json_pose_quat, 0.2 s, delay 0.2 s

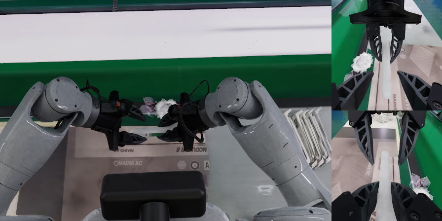R 332 -17 76, 0 70 -71, 100 0 0, 21. L 334 36 97, 0 -70 -71, -100 0 0, 47. Camera -50 -13 1072, 41 -1 -91, -3 -100 0
{"right": {"position": [0.332, -0.017, 0.076], "rotation": [0.269, -0.654, -0.654, -0.269], "gripper": 0.021}, "left": {"position": [0.334, 0.036, 0.097], "rotation": [0.267, 0.654, -0.654, 0.270], "gripper": 0.047}}

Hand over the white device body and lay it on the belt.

{"right": {"gripper": 0.000}, "left": {"position": [0.332, 0.031, 0.074], "rotation": [0.270, 0.655, -0.653, 0.269], "gripper": 0.005}}
